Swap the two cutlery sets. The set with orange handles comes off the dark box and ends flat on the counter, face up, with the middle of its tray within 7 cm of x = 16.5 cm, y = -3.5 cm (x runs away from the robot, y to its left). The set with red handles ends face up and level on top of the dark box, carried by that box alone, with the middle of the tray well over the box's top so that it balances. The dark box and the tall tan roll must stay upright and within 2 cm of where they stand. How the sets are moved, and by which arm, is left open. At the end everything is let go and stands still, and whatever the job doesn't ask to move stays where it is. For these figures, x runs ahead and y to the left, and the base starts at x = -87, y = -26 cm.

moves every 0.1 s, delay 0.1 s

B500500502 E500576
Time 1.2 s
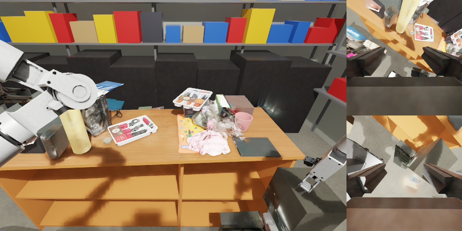C532 R625638346501598518580488558074e667605304 L387568355498585553581470550075e439537338 E500534

L498499499 E500576
L498498499 E500533
L499498500
hold
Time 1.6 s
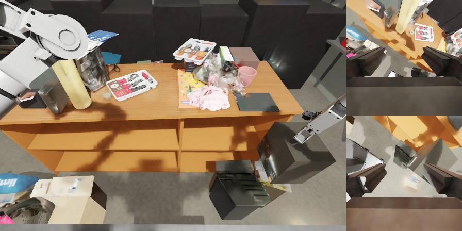C548 R624639348501598518580489559074e667606305 L387569355498585553581470551075e439538339 E500547

hold
B505499500
B510499500
B515498501
B518498500
B520497500
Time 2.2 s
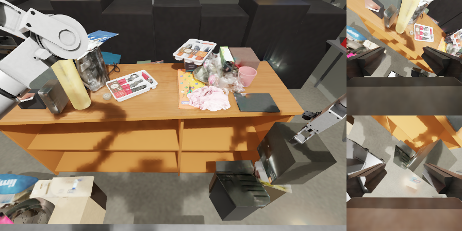C548 R623638345501598518580489559074e667605303 L386567351498585553580470551075e438537335 E500547

B520497500
B520497500
B520497500
B520497500
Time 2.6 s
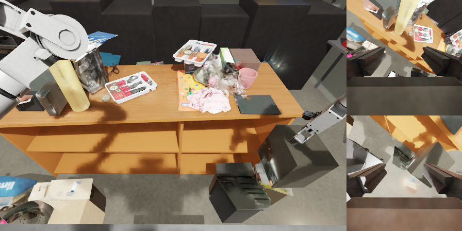C548 R623636347501598518580489559074e666603305 L386566354498585553581470551075e437535337 E500547

B521497500
B521497500
B521497500
B521497500
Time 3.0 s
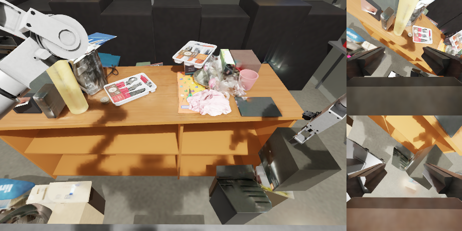C547 R626640344501598518580489559074e669607301 L389569350498585553581470551075e441539334 E500547

B520497500
B520497500
B520497500
B520497500
